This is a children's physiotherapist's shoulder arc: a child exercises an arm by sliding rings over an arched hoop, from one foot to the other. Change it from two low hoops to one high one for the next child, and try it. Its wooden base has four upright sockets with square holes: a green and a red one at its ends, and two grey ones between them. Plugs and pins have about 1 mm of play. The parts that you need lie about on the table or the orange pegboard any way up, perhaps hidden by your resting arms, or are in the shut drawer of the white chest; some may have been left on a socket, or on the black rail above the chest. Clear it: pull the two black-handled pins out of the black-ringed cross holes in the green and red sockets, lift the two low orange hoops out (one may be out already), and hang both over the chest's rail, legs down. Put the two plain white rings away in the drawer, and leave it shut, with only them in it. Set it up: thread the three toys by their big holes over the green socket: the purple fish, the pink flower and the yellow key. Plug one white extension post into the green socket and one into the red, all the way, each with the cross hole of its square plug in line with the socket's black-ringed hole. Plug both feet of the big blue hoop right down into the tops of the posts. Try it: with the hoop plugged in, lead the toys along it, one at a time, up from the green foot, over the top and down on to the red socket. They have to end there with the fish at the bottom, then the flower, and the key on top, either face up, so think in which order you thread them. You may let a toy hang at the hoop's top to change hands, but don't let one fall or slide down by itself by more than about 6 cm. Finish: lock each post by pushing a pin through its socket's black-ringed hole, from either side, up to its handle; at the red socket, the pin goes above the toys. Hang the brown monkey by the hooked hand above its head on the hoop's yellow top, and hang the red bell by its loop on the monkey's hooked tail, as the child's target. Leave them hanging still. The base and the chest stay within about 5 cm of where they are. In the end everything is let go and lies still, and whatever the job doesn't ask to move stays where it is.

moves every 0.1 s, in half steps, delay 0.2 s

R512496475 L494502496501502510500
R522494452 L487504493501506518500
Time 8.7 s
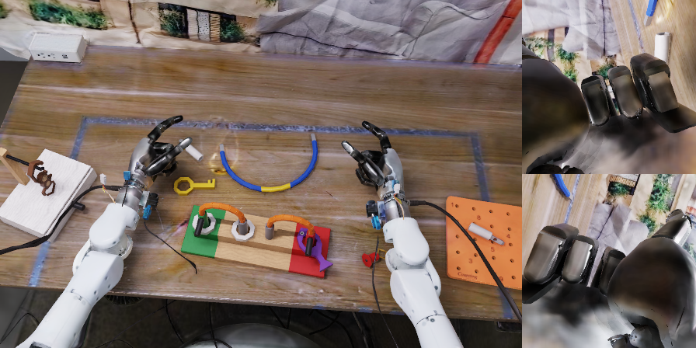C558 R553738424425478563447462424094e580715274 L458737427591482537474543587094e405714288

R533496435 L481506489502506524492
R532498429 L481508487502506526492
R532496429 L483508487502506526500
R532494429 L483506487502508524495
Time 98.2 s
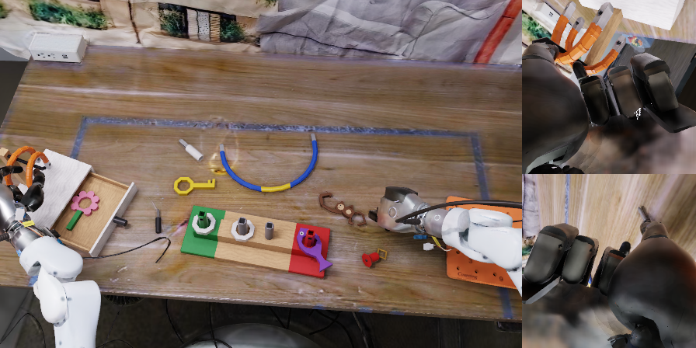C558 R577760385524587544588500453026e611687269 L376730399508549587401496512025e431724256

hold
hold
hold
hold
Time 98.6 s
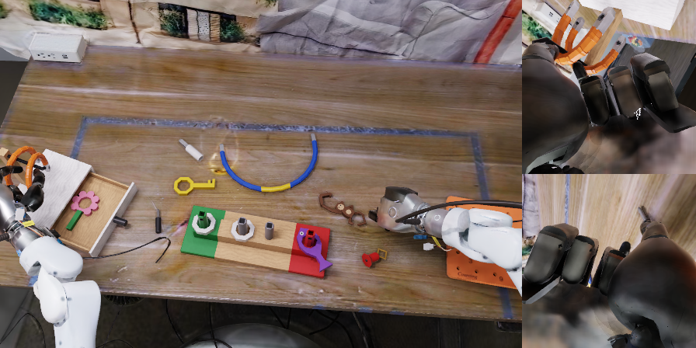C558 R577760385524587544588500453026e611687269 L376730399508549587401496512025e431724256

hold
hold
hold
hold
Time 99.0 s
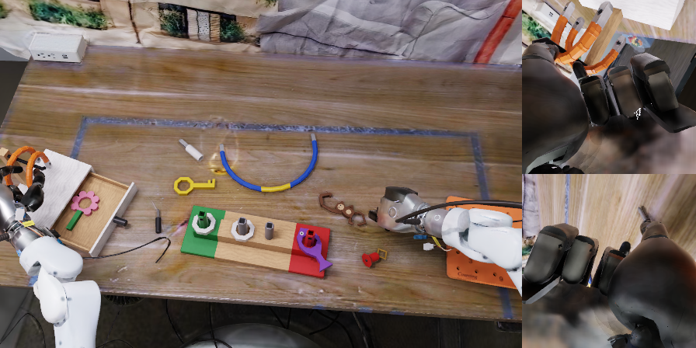C558 R577760385524587544588500453026e611687269 L376730399508549587401496512025e431724256

hold
hold
hold
hold
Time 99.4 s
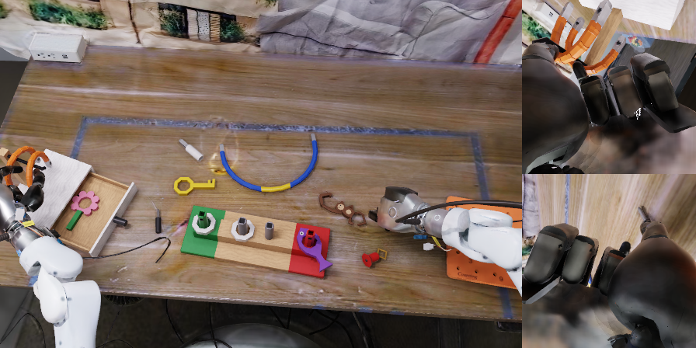C558 R577760385524587544588500453026e611687269 L376730399508549587401496512025e431724256

hold
hold
hold
hold
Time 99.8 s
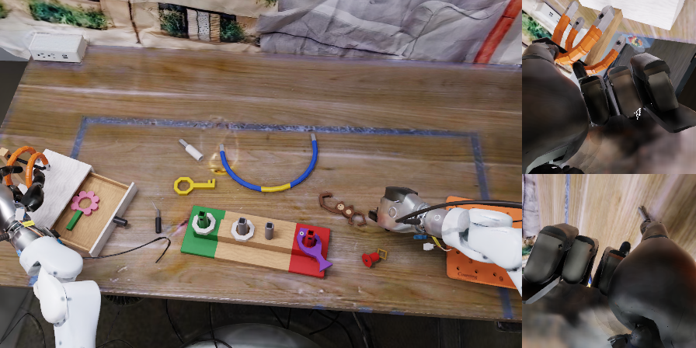C558 R577760385524587544588500453026e611687269 L376730399508549587401496512025e431724256

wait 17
L500480500
L500460500
L508446501500504502500
L518442501498510504500
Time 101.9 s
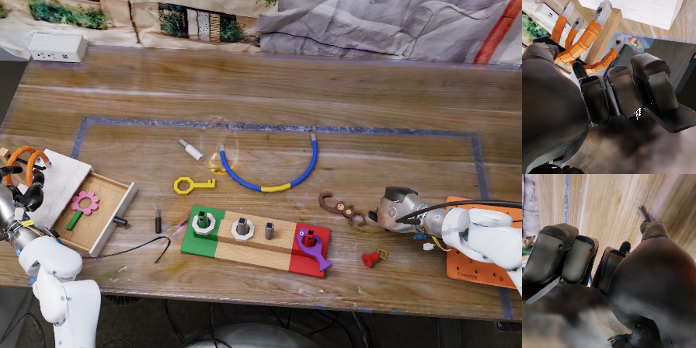C558 R577760385524587544588500453026e611687269 L376728398508550586401497512025e430724256

L540466495495520510509
L555490490493526515509
L567512487489532515512
L569514486487534515508
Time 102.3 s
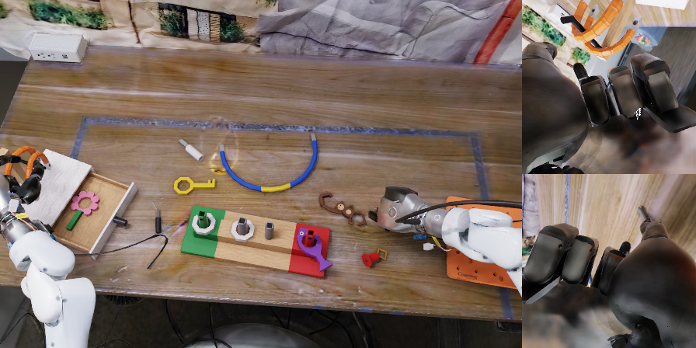C558 R577760385524587544588500453026e611687269 L383721397515554583403491524033e424723253

L569514486487534515510
L569514486489534517507
L569512486489534517510
L569514486487534515507
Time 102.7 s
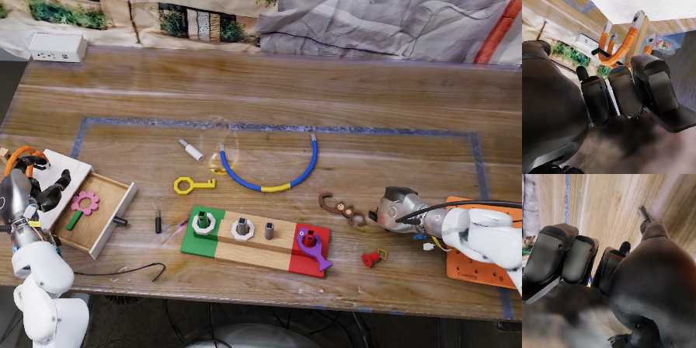C558 R577760385524587544588500453026e611687269 L397724395528562573413485547045e414720245

L571512486487534515510
L569510486489534517507e439472491
L571512486489536517510e440470499
L571514486487536517507
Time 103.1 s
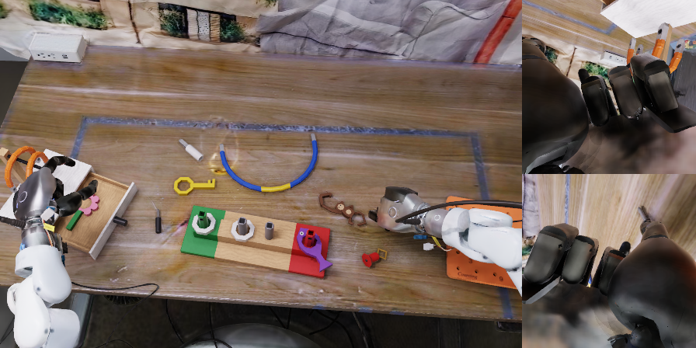C558 R577760385524587544588500453026e611687269 L410727392536572559428481567056e404715242

L569514486487534515506
L569512486489534515500
L571514486489534515500
L569516488489534517500
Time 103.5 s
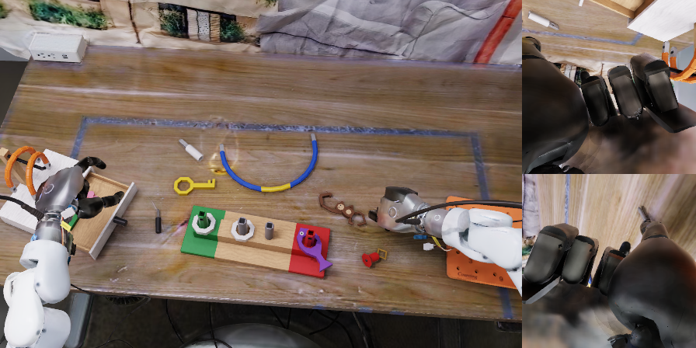C558 R577760385524587544588500453026e611687269 L424730389541581543449481584064e394710244

L569514490489534517500
L569514490489534515500
L569516490489536515500
L569520490489536515500
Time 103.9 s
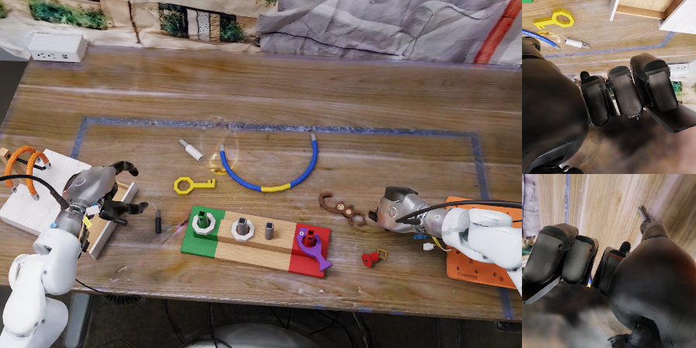C558 R577760385524587544588500453026e611687269 L439733386539588526472484595064e387706251

L540512497493520511500
L540520495493518509500
L550532492491524511500
L544526492493522509500
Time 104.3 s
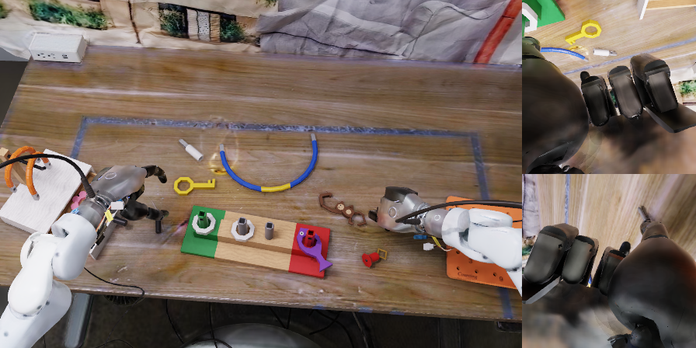C558 R577760385524587544588500453026e611687269 L449737384536592514490489599064e383703260

L536524495495518508500
L534526495495518508500
L534526495495518508500
L528520498496514506500
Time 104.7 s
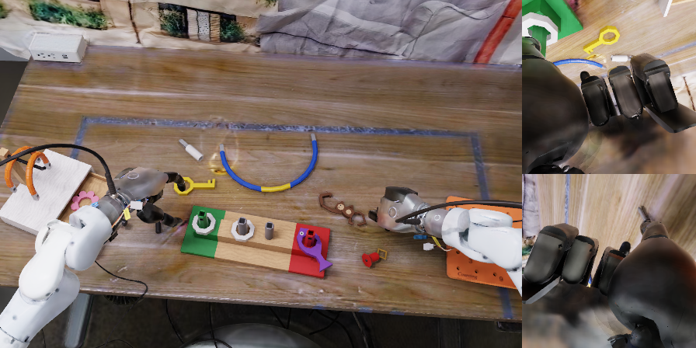C558 R577760385524587544588500453026e611687269 L457743382531595504506494600064e382702266

L518512499498508504500
L514510499498506502500
L512510499496508502500
L512510499496508504500e498494520
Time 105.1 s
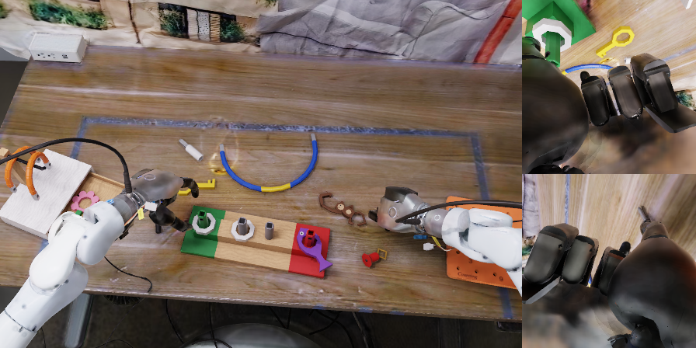C558 R577760385524587544588500453026e611687269 L461746382528596500513496599064e382702271

L510508501498506504500
L512508499498506502500
L510508499498506502500
L508506501
